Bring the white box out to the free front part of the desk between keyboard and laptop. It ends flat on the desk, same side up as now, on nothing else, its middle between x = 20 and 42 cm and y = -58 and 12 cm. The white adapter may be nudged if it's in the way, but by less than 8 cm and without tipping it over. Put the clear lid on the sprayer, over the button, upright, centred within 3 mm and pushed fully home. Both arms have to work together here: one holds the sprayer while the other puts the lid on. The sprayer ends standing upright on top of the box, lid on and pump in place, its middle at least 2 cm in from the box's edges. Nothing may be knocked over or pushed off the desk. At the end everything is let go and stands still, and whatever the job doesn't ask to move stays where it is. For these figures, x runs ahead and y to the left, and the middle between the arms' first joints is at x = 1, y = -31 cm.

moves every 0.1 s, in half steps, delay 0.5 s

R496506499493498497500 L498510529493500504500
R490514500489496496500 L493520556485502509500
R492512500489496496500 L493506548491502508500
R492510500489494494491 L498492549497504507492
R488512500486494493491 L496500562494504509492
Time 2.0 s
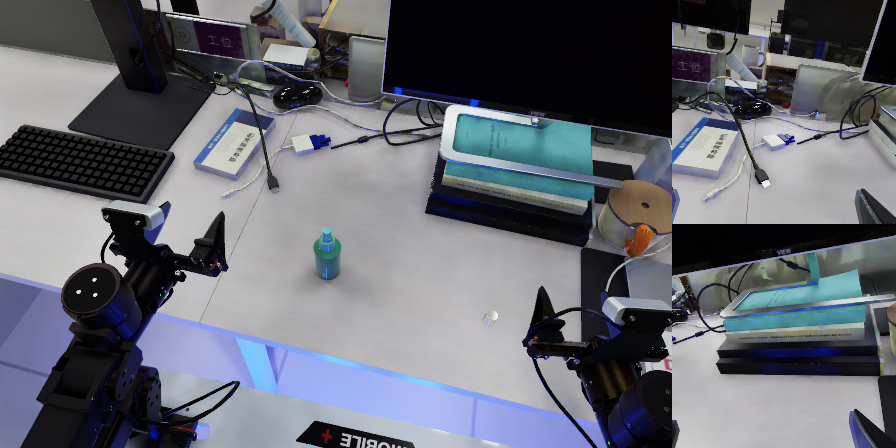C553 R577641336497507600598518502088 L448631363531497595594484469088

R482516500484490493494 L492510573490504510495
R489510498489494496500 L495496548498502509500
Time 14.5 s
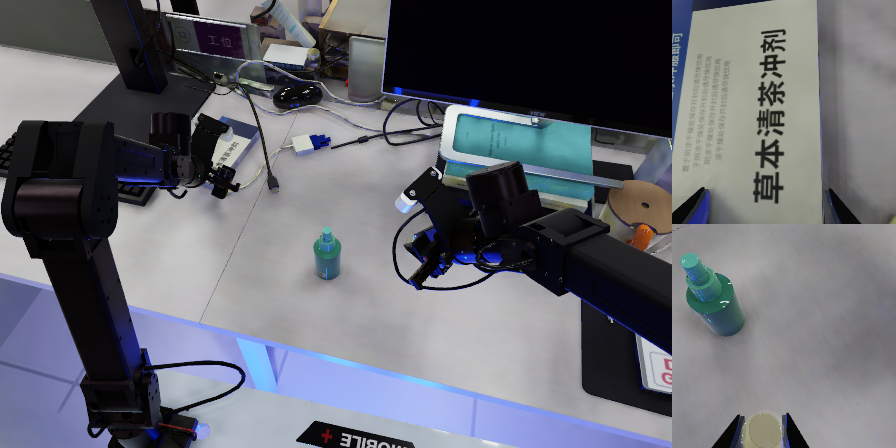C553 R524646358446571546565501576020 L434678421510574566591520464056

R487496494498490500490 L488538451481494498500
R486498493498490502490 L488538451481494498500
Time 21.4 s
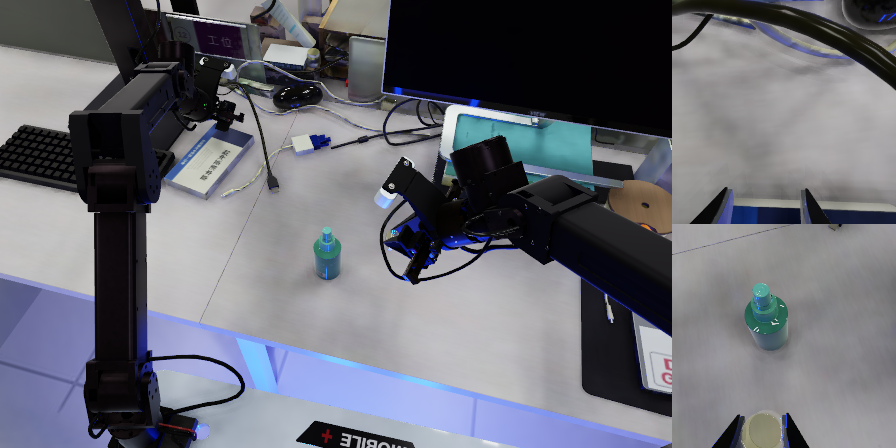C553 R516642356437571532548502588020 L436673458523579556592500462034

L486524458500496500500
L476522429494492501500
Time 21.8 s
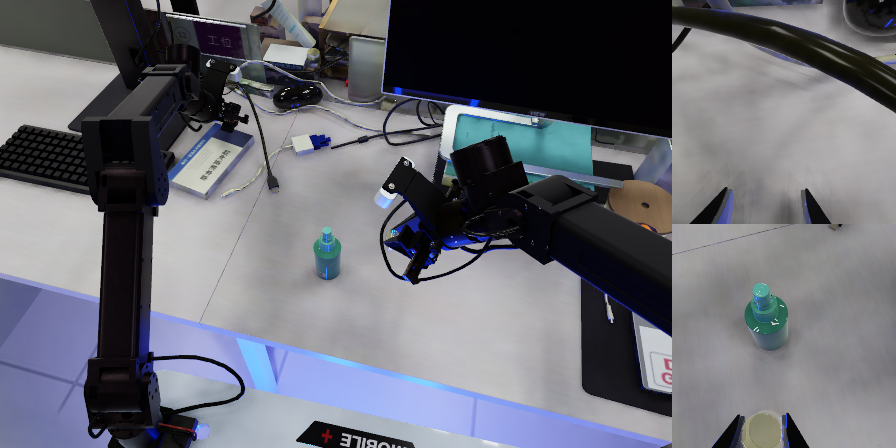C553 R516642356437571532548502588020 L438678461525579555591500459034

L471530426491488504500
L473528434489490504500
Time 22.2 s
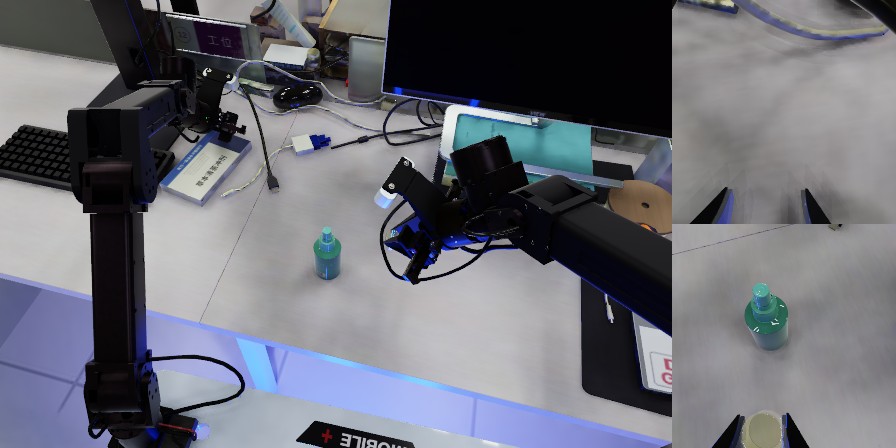C553 R516642356437571532548502588020 L437678455526577559591500459034

L470530432488488502500
L472530432488488502500
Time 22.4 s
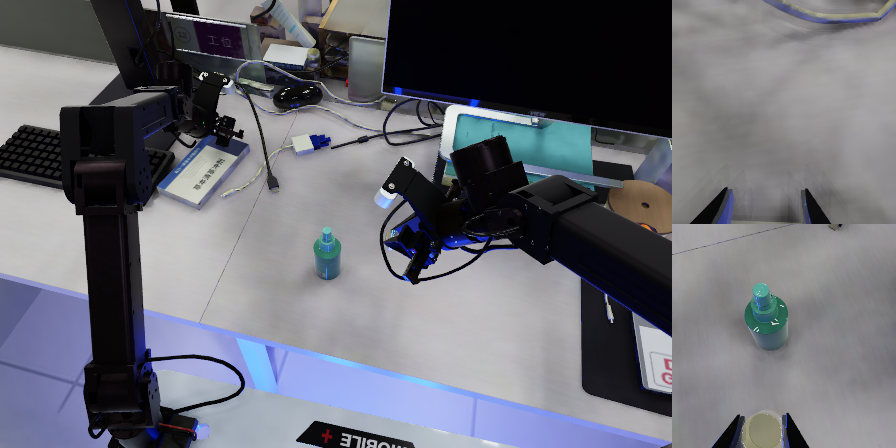C553 R516642356437571532548502588020 L436677450525576560592500461034

L470532420488486502500
L472532432486488503500
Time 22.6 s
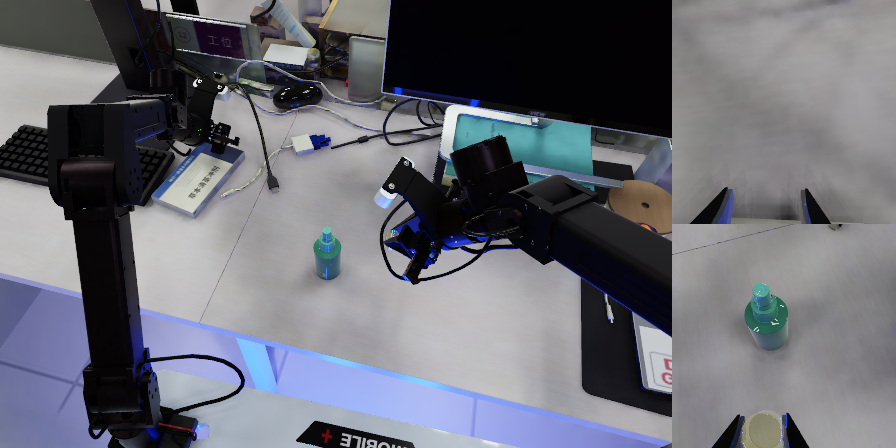C553 R516642356437571532548502588020 L435677446524576560593501462034

L470532432486488503500
L470534420486486503500
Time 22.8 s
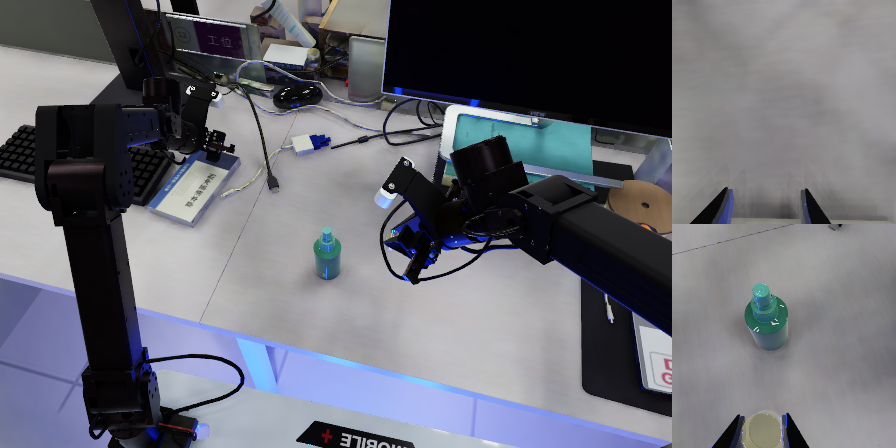C553 R516642356437571532548502588020 L432677440522576561594500465034

L475504434484488503500
L482472461484492503500
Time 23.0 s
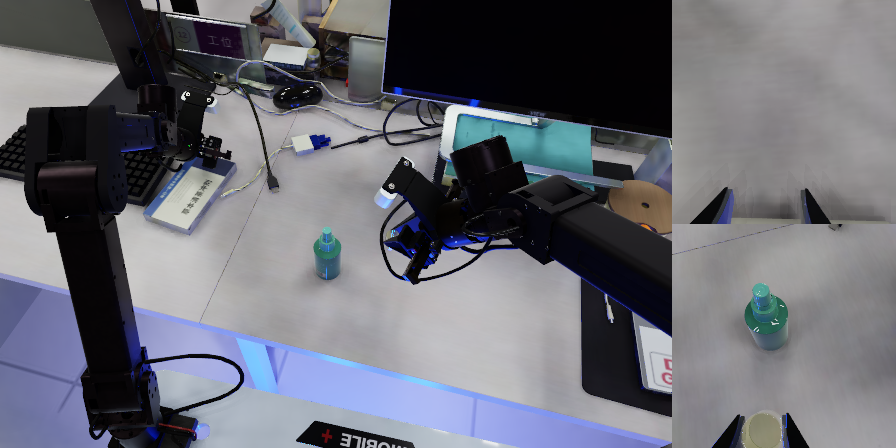C553 R516642356437571532548502588020 L431677435521575562594501467034

L509460453492506500500
L536450444505518493500
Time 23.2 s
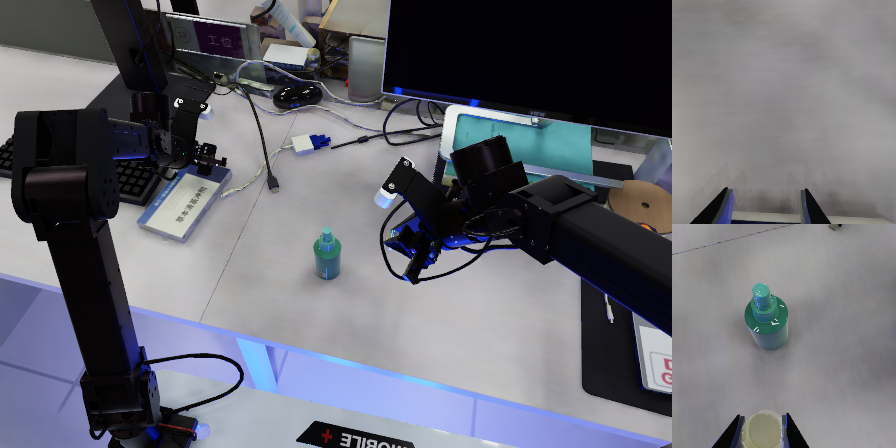C553 R516642356437571532548502588020 L429677431520575563595501469034

L551468437510526488511
L553488439510526488511
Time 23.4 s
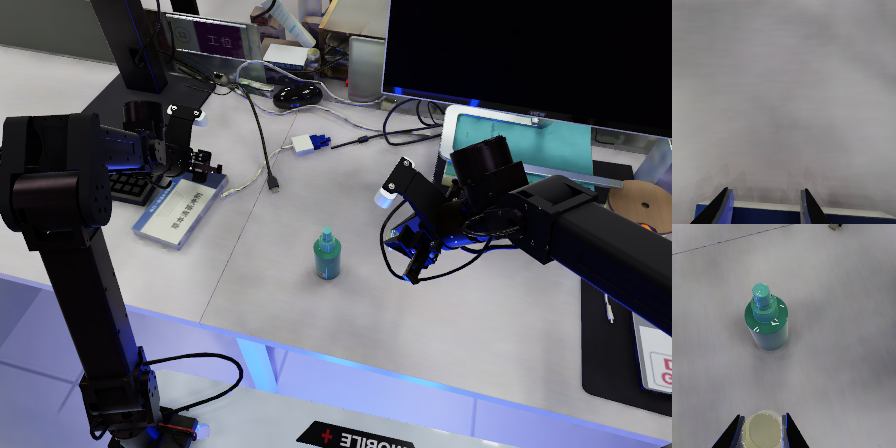C553 R516642356437571532548502588020 L427676425518575563596500472034

L550498445510526490507
L551494447513526491509
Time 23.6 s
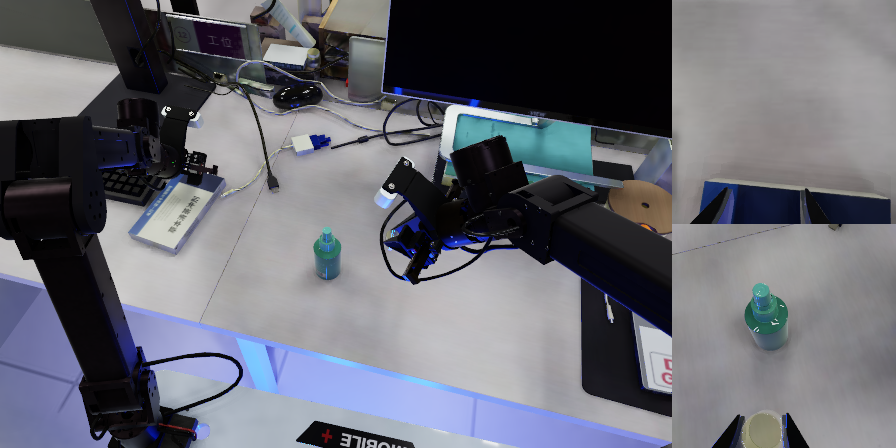C553 R516642356437571532548502588020 L426673421516578560596500474034

L552492445515526491508
L551492447515526491500
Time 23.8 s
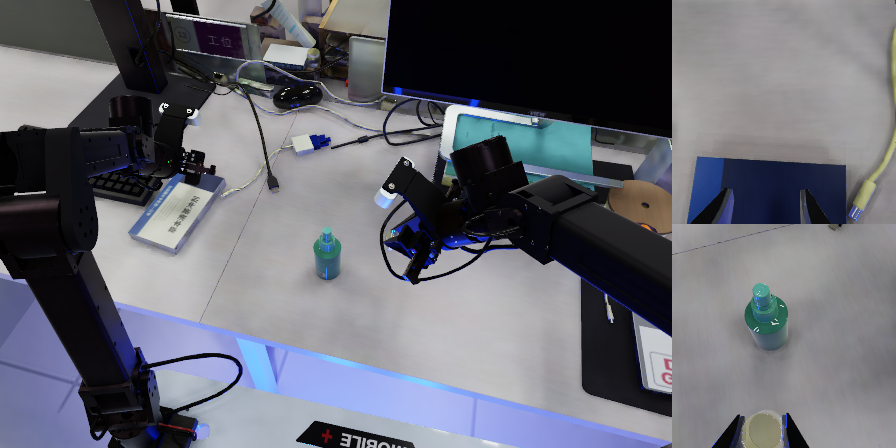C553 R516642356437571532548502588020 L430668416522576562595498468035

L549492448514526489508
L550492445512526489508
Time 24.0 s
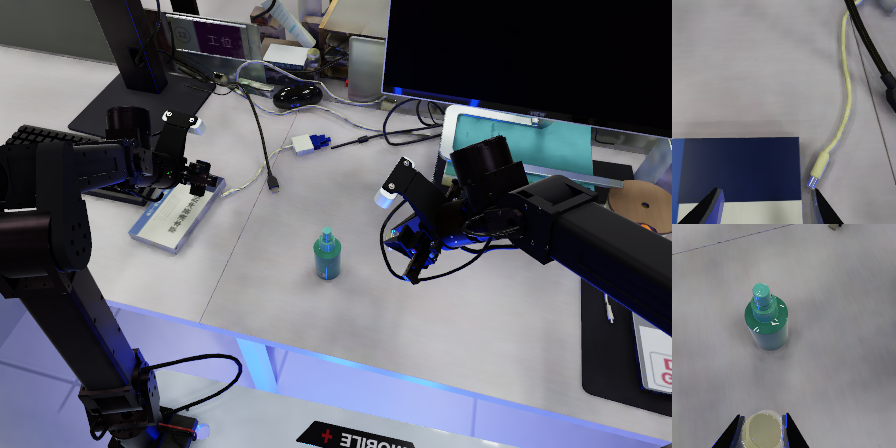C553 R516642356437571532548502588020 L434667409530573561592495461044

L551492447512526489500
L550492445512526489508
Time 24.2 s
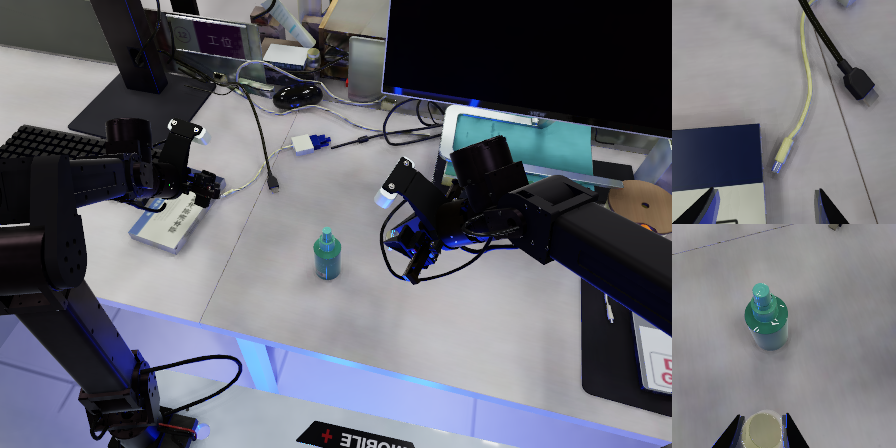C553 R516642356437571532548502588020 L439666404537569562589494454049

L552492443514526489507
L550492443514526489500
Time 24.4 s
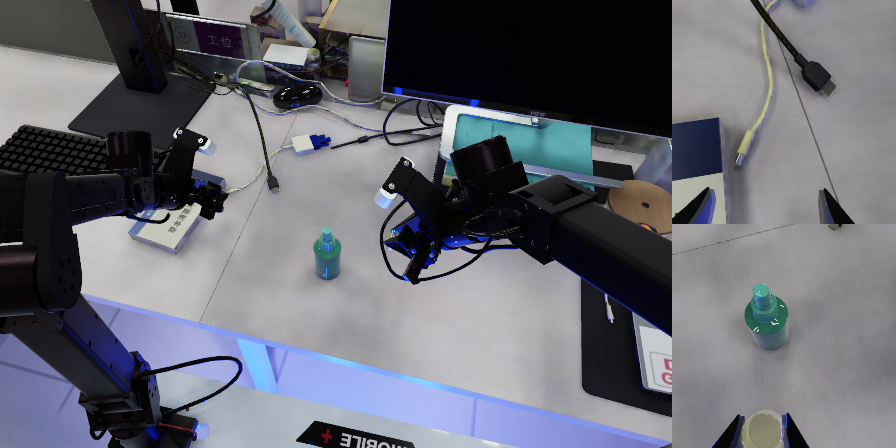C553 R516642356437571532548502588020 L444665399544565562585493447053

L550492443512526489508
L552492443512526489508
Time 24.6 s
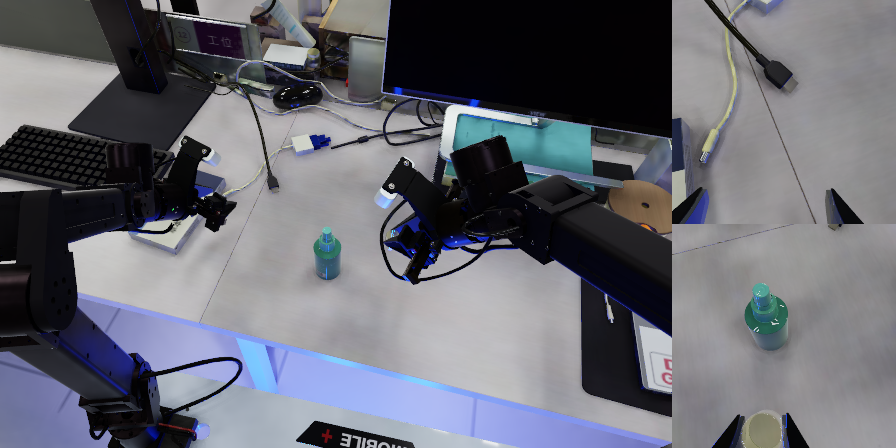C553 R516642356437571532548502588020 L447664394549562561581492442058

L550494445512526489505
L553496447514526489508
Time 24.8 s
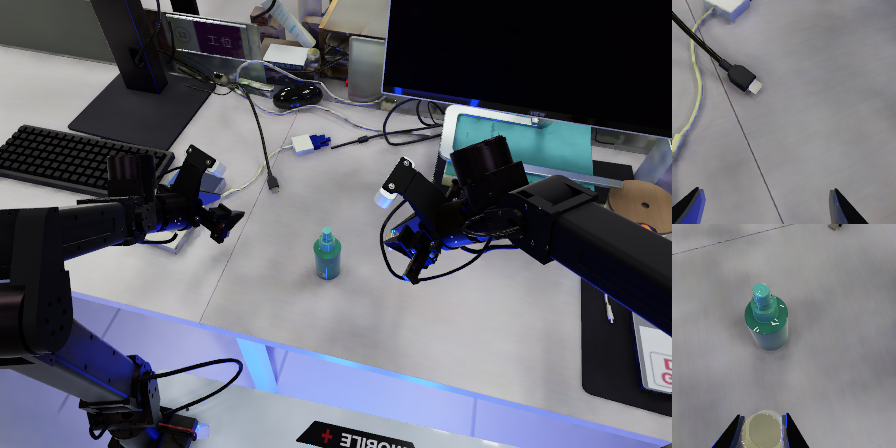C553 R516642356437571532548502588020 L453663388557557559575492434064

L553498449514526489508
L550498453512524489505
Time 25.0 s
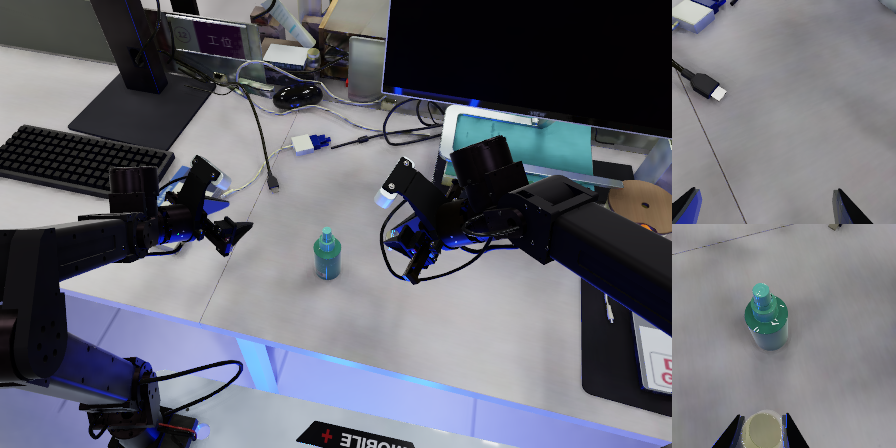C553 R516642356437571532548502588020 L456662383562553557571492430065

L531498473507514493500
L527502484505512493507
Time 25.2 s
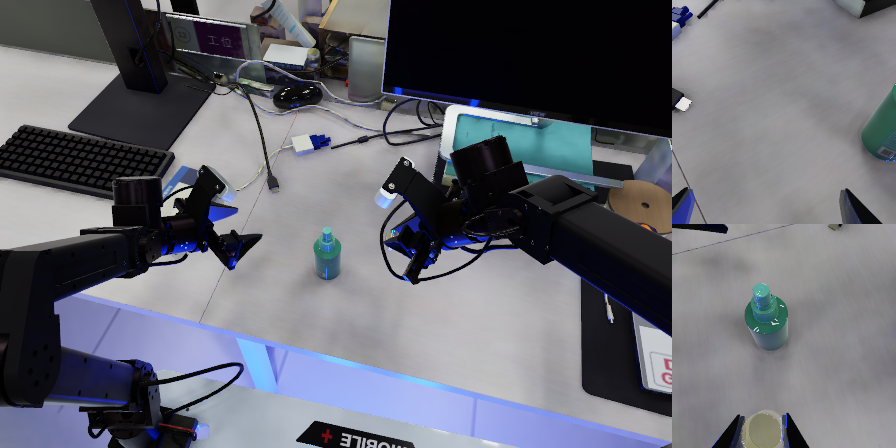C553 R516642356437571532548502588020 L462661376570548553563493423073

L530508488505510495507
L530510488503512495500
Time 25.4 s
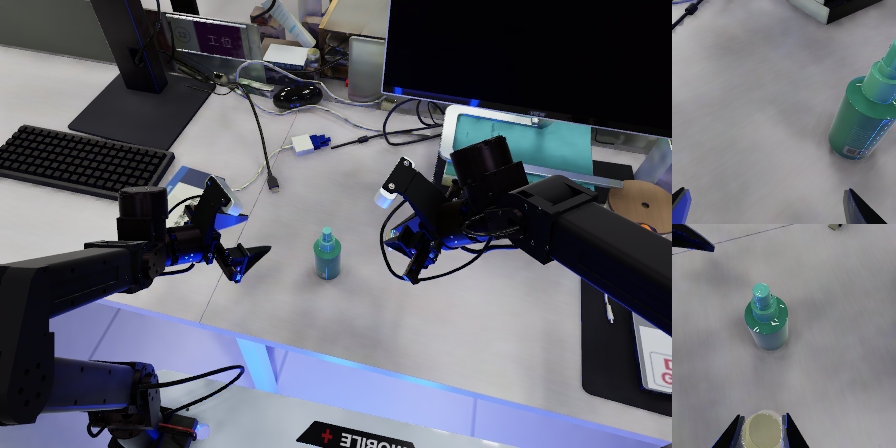C553 R516642356437571532548502588020 L467661371576543549556495418078

L525508493503508495500
L519508494503506495500
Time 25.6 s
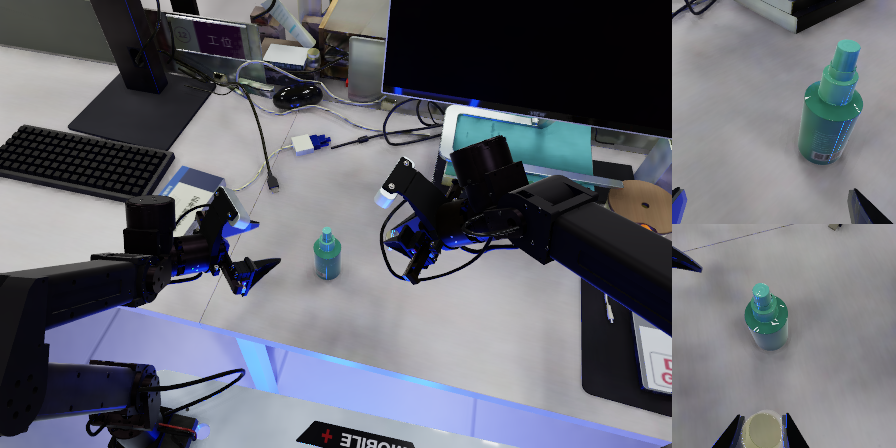C553 R516642356437571532548502588020 L471660367580539546550497414080

L517508495504506497500
L515508495502506498500
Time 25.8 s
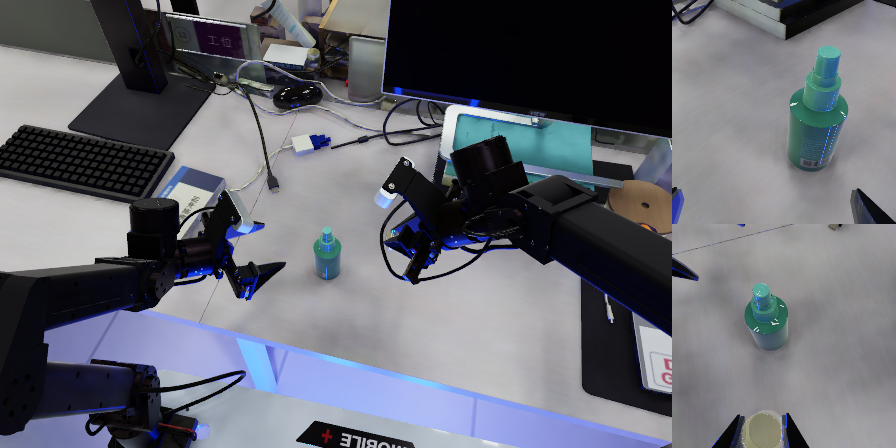C553 R516642356437571532548502588020 L473660366582537544548498413083

L515508495502506498500
L515508493
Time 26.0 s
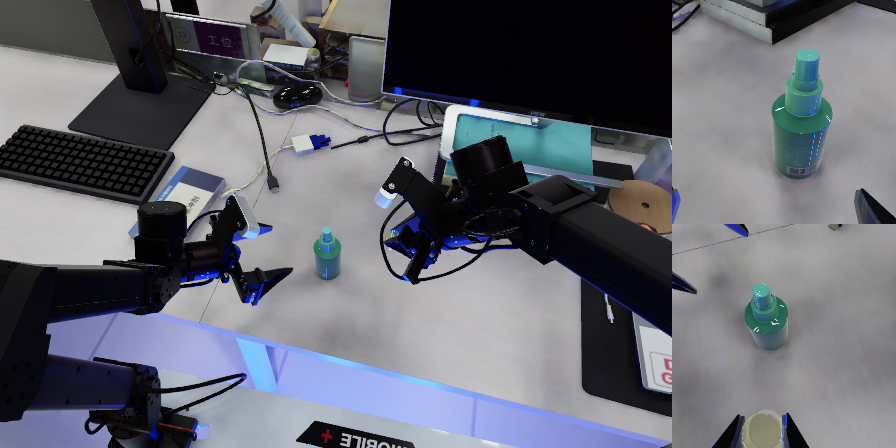C553 R516642356437571532548502588020 L477661365584535541544498410087

L511506494500504498500
L506506499
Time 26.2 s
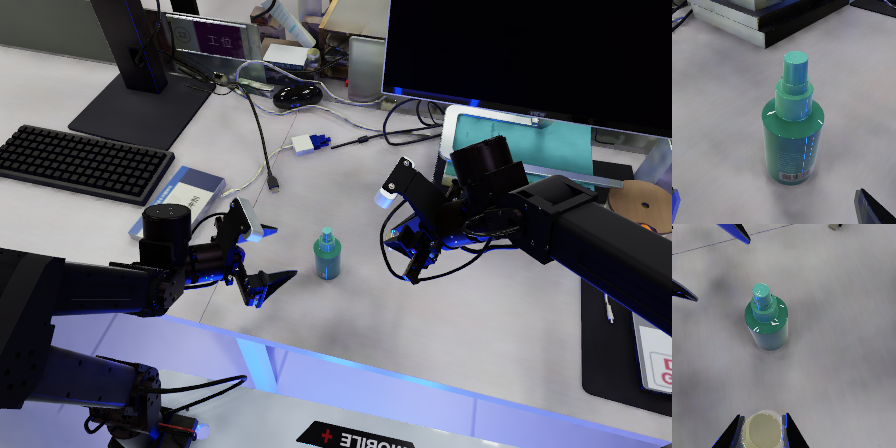C553 R516642356437571532548502588020 L478661364585533540543499410087

L502506500
L502506500
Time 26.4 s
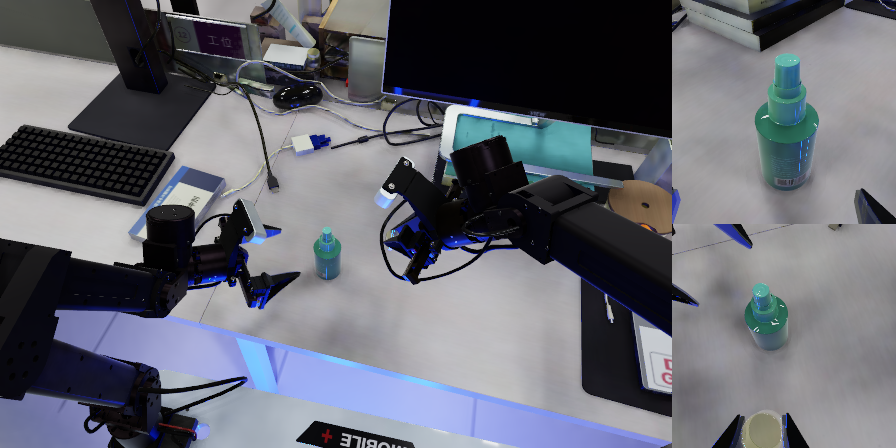C553 R516642356437571532548502588020 L480662364587532539541500409087

L500506500
L500506500
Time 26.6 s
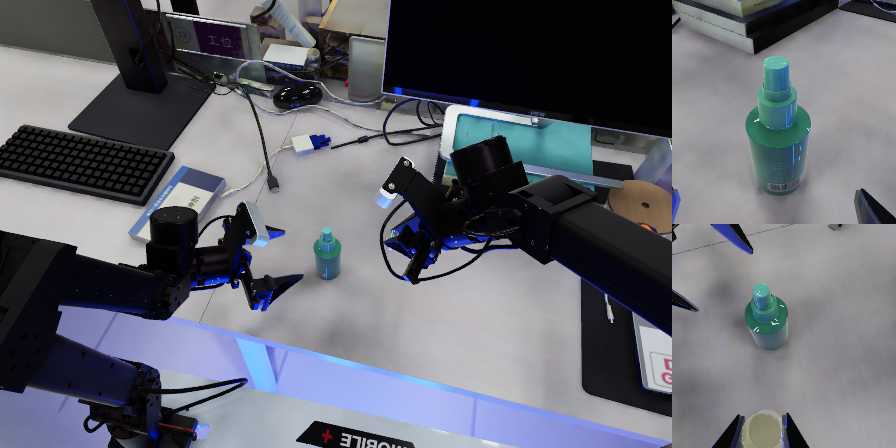C553 R516642356437571532548502588020 L481662363587531537539500408087

hold
hold
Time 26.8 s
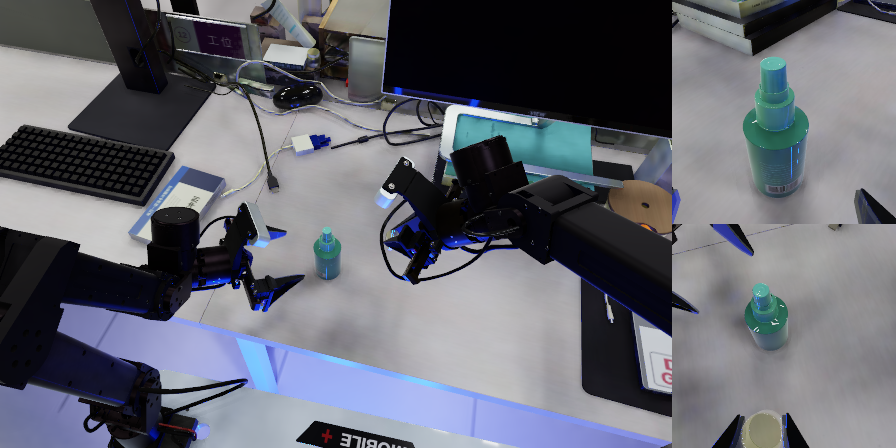C553 R516642356437571532548502588020 L481662363588531537539500408087

hold
hold
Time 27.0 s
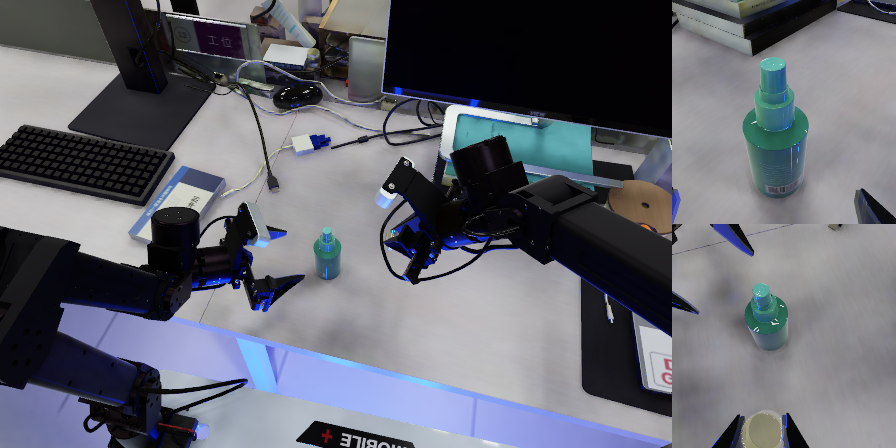C553 R516642356437571532548502588020 L482662363588531537539500408087

hold
R482500510 L524508509503500493500
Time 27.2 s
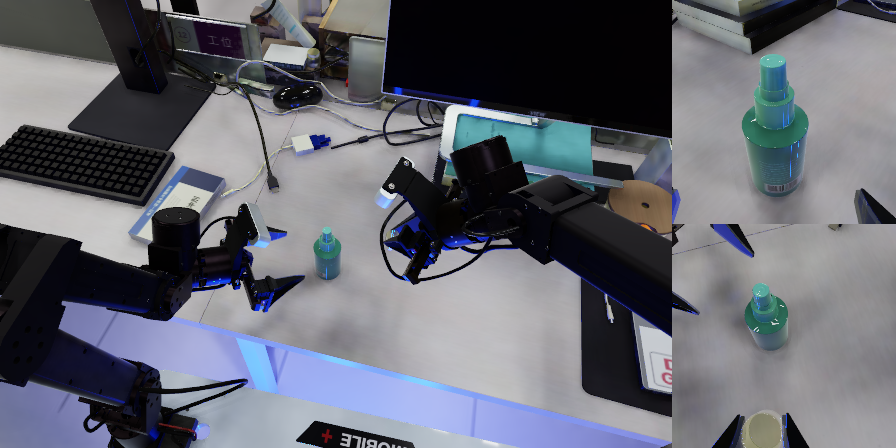C553 R516642356437571532548502588020 L482662363588531537539500408087

R463498518 L548516517506500487500
R444498527 L558512525507498486491
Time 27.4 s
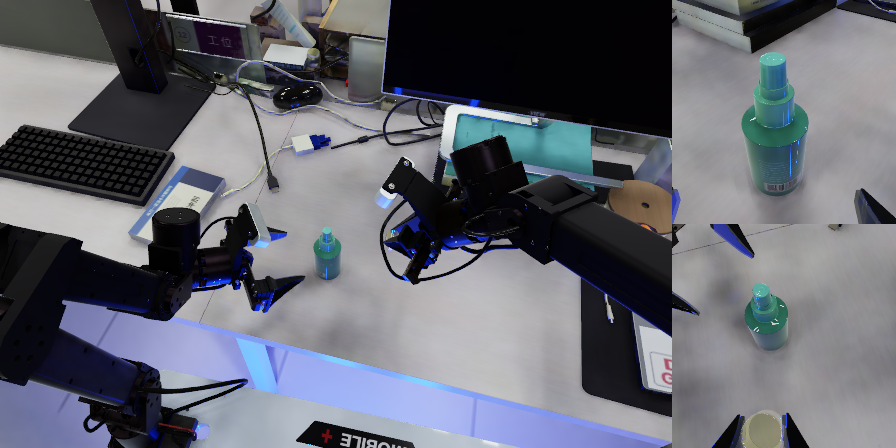C553 R516642356437571532548502588020 L482663363588531537539499408087

R437498533 L555502530510496488491
R456500525 L533498522507496493494
R460502524501504496490 L524500518504496497491
R458500527 L524502516502496500492
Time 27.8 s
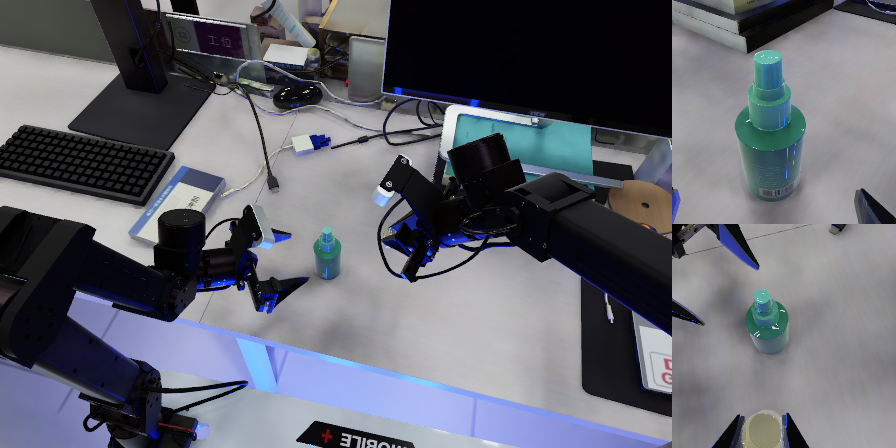C553 R516641357437571532547502588020 L483664363588530536538498407087

R456502523 L525504513502496500495
R476506513 L512502510
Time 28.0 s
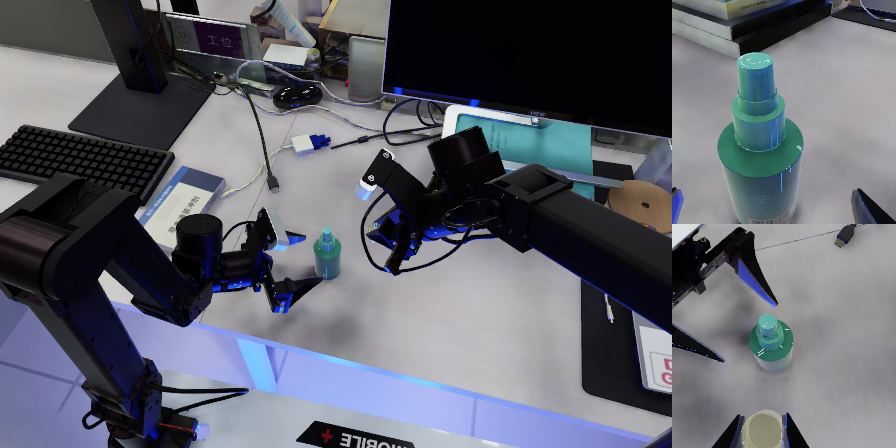C553 R509641359437571532546502589020 L490667365590526535537498407082

R482510512 L504500507
R482514514 L499500504
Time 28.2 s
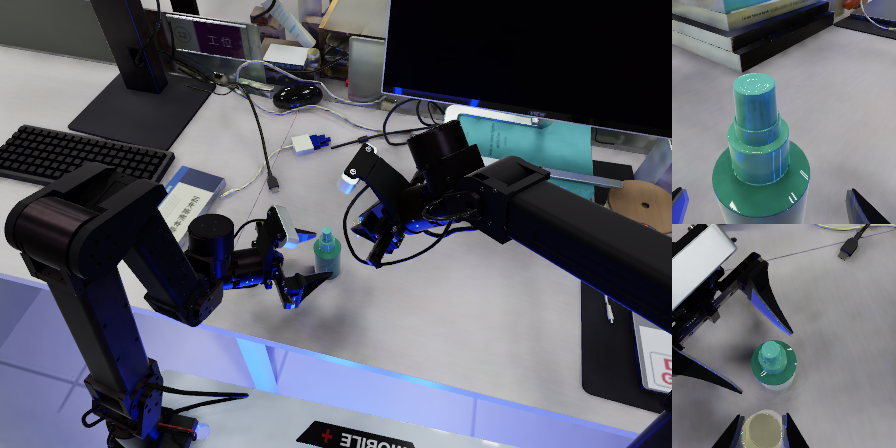C553 R504640362437571532546502589020 L494667367590523536537499407077

R480514512
R482510512
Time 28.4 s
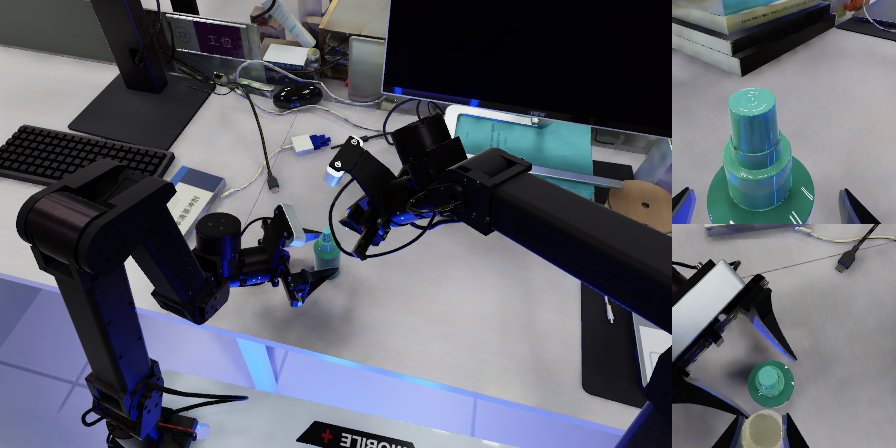C553 R499640364437571533546500589020 L496667368590523536538499407071

R488506511
R492510510 L500500502500500500460
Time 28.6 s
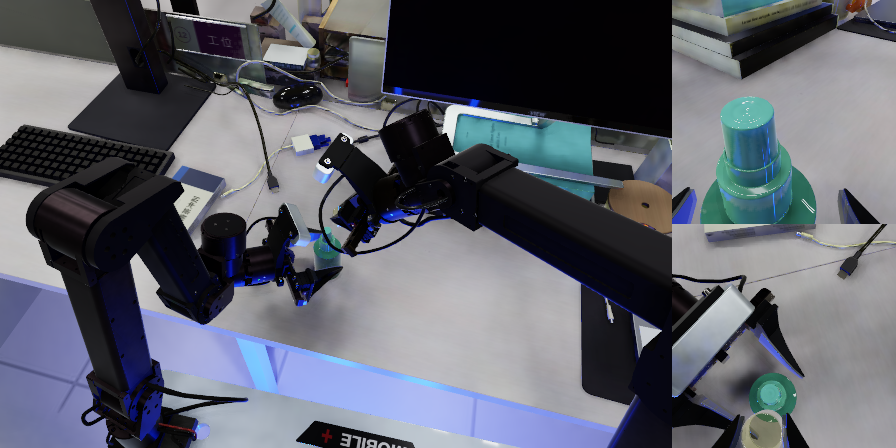C553 R497640365437571533547501588020 L497667368590522537538499407071

R493514507 L500500500500500500460
R491516508 L500500500500500500460
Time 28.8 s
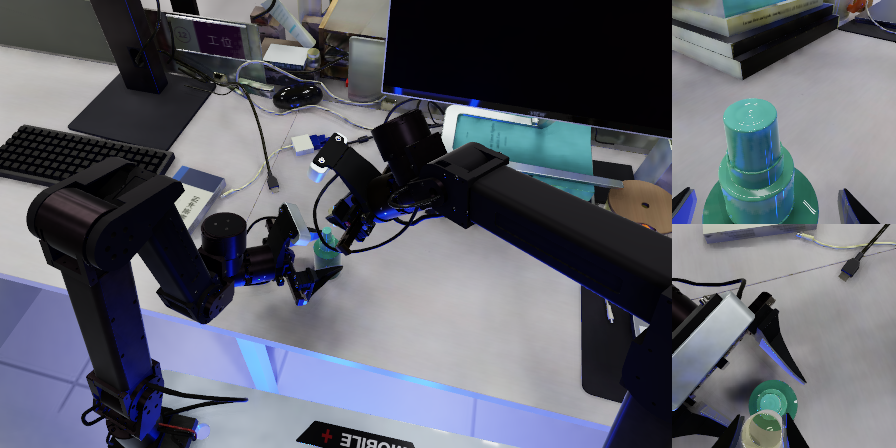C553 R495641366438571532547501588020 L497667369590522537538500408071

R491518508 L500500500498500500460
R495516505 L500500500498500500460
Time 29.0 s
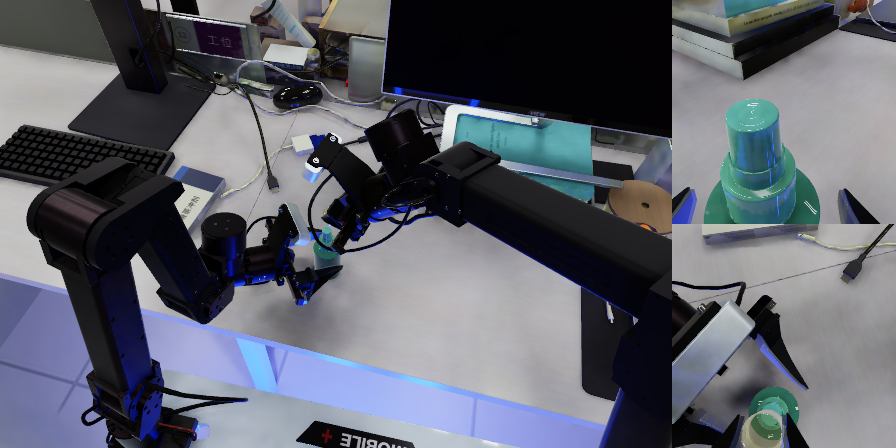C553 R494641367438572532547501588020 L497667369590522537538500408071

R499510504 L500502500498500500460
R501506504
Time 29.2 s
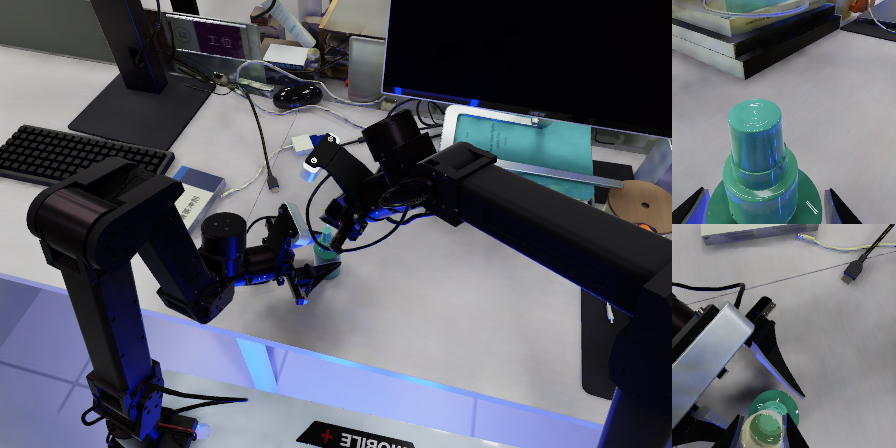C553 R493642367438572532547501588020 L497667369590522538539500408057

R501506504
R501508504
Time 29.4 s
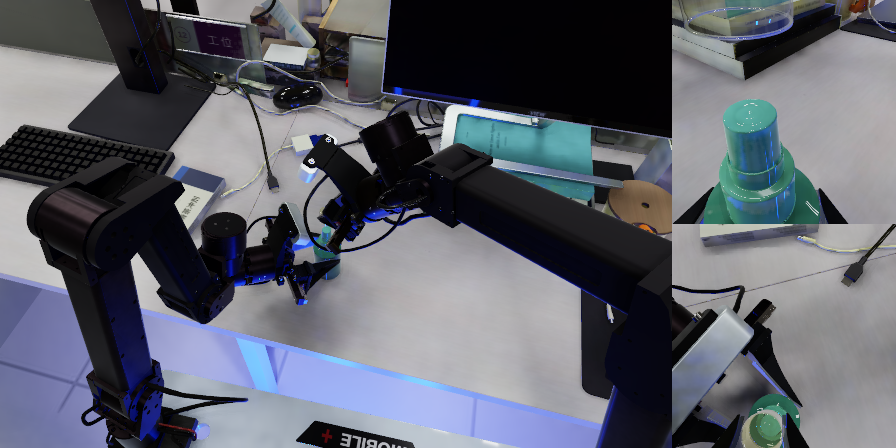C553 R492643368438571532547501588020 L497667369590522538539500408047

R501508504
R500504502
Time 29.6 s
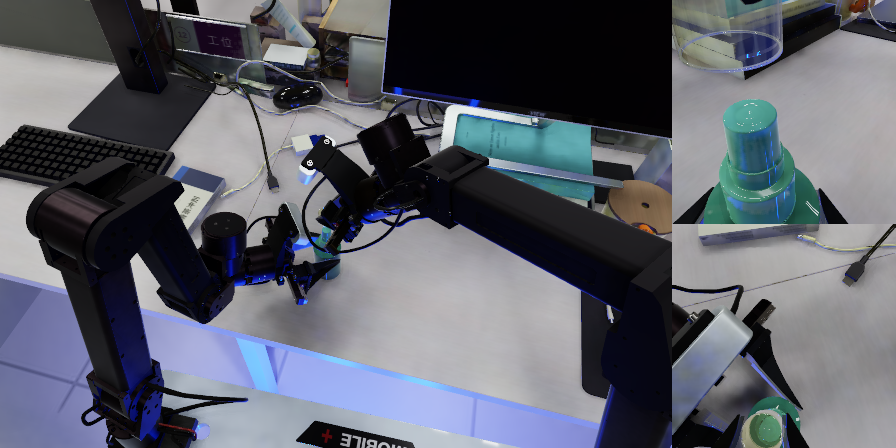C553 R492644368438571532547501588020 L497667369590522538539500408047

hold
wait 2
R504504497
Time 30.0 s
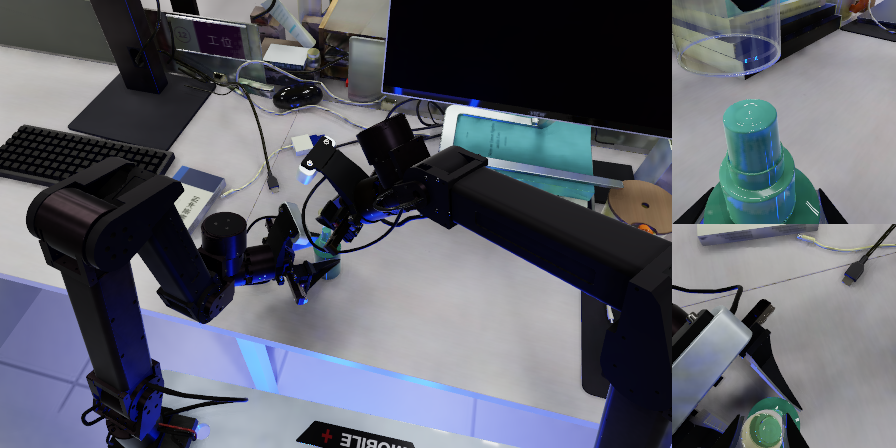C553 R492644368438571532547501588020 L497667369590522538539499408047

R507506496
R506508499
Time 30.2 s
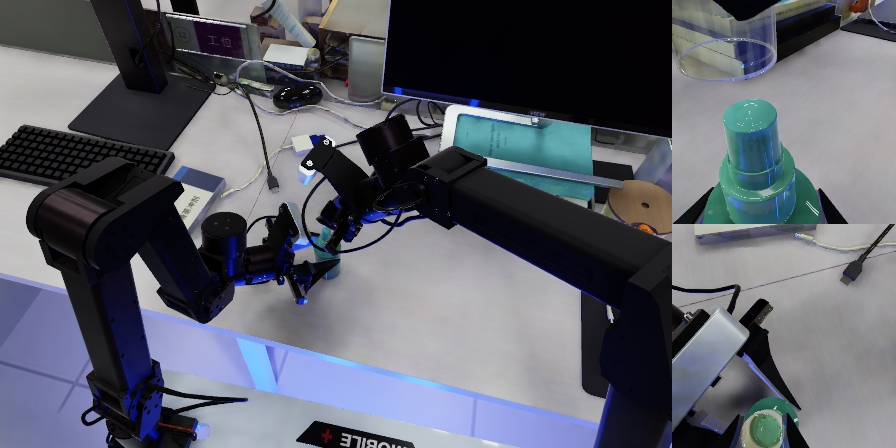C553 R492644368438571533548500588020 L497667369590522538539499408047

R504504501
R502502502
R502506500
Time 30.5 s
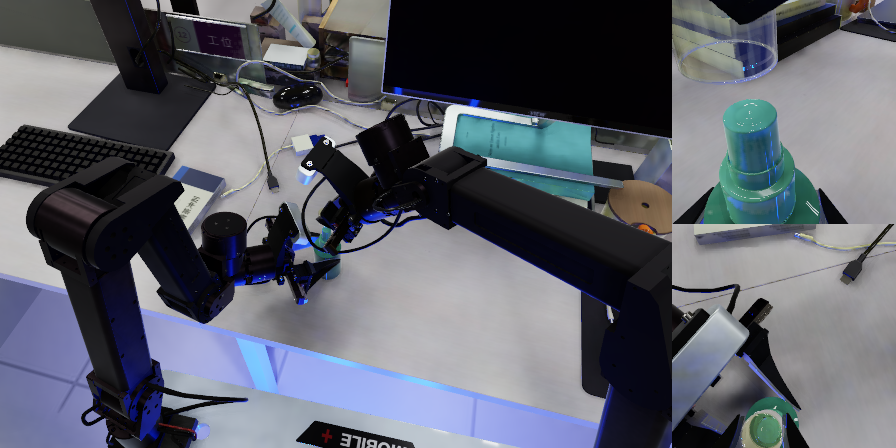C553 R492644368438572533548500588020 L497667369590522538539499408047

R502506502
R502502502
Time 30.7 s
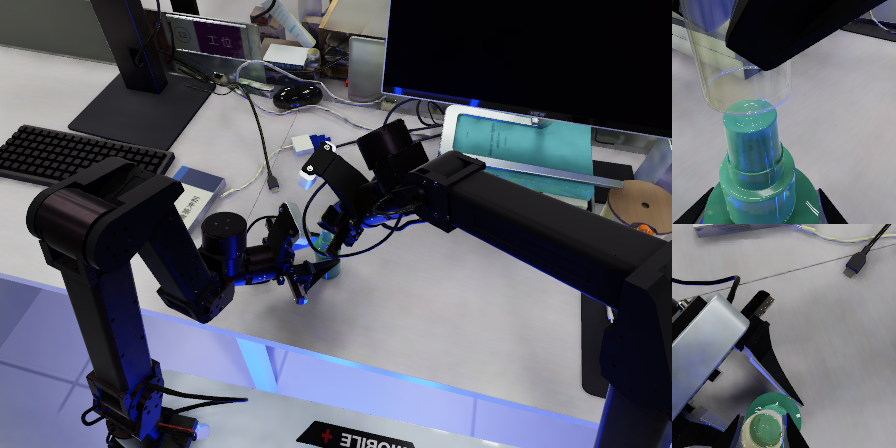C553 R492646368439572532548501588020 L497667369590522538539499408047

R502502502
R502506500
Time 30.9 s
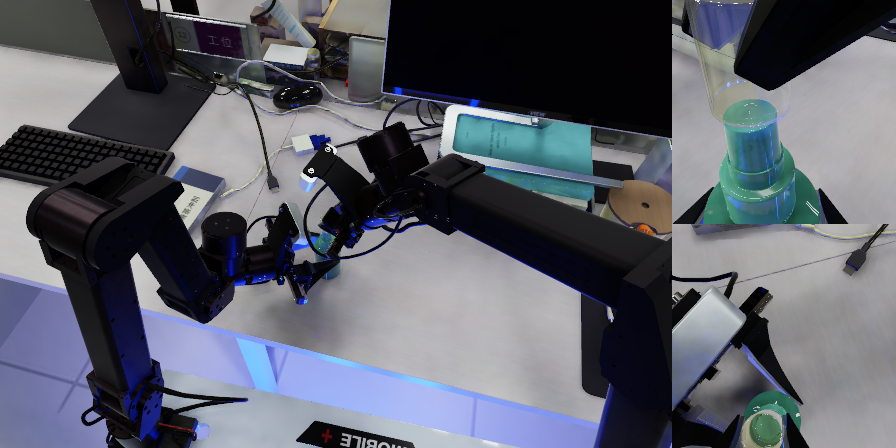C553 R492648368439572532548501588020 L497667369590522538539499408047

R502506500
R502508502
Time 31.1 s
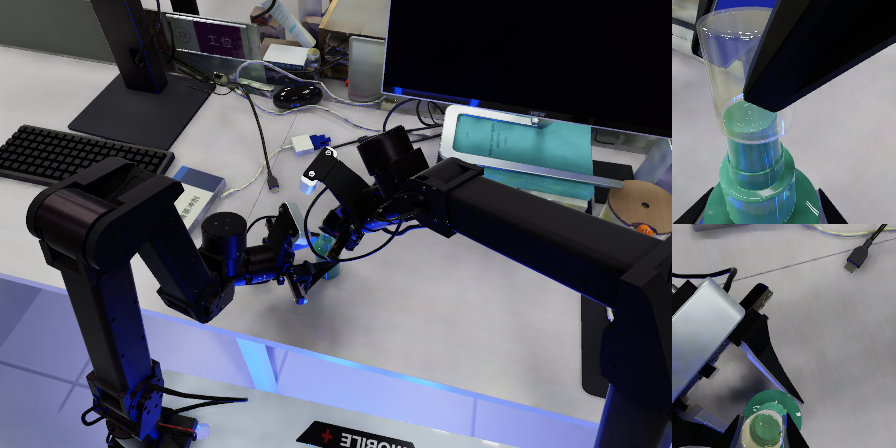C553 R493649367439572532548501588020 L497667369590522538539499408047

R504510501
R504510499
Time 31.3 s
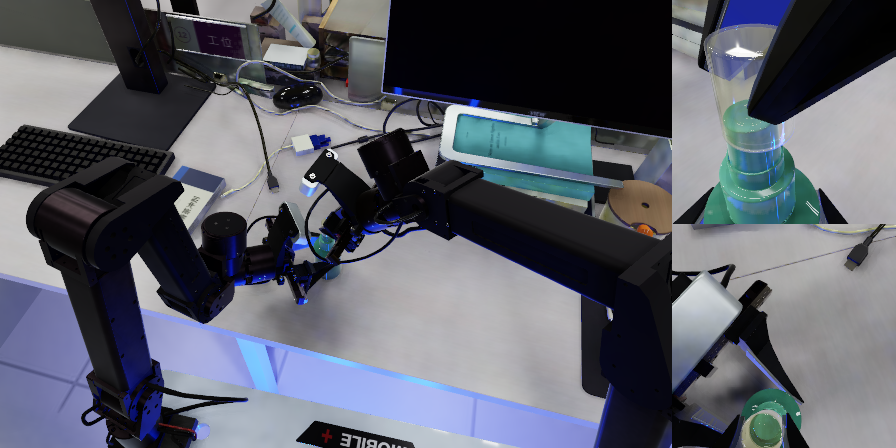C553 R493650368439572533548501588020 L497667369590522538539499408047

R504512499
R505516497
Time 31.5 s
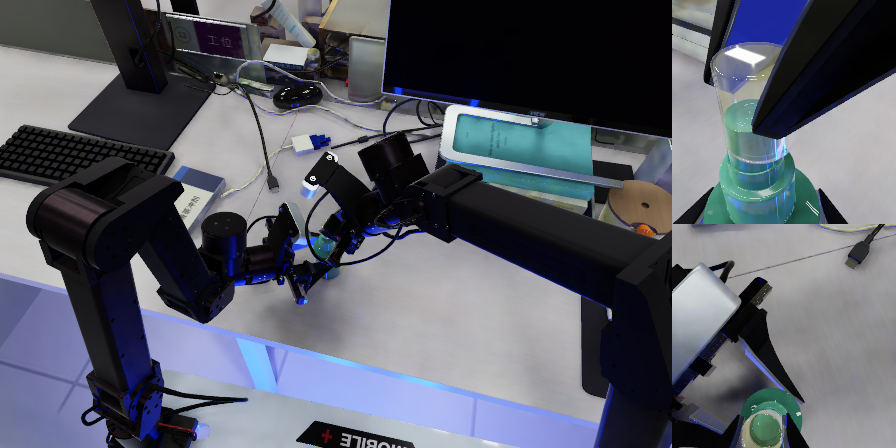C553 R493651367439572533548501588020 L497667369590522538539499408047

R505516497
R506518499
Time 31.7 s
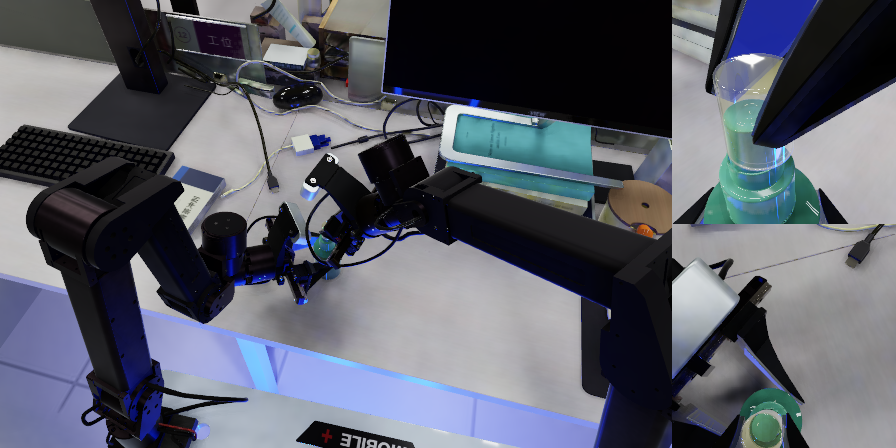C553 R493652368439572533548500588020 L497667369590522538539499408047

R506520499
R505522497
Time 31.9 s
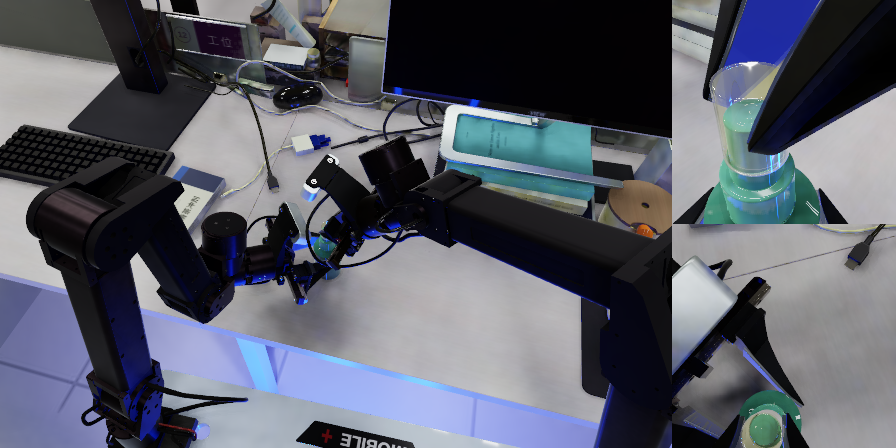C553 R493652368438571534548500588020 L497667369590522538539499408047

R500500500500500500490
R500500500
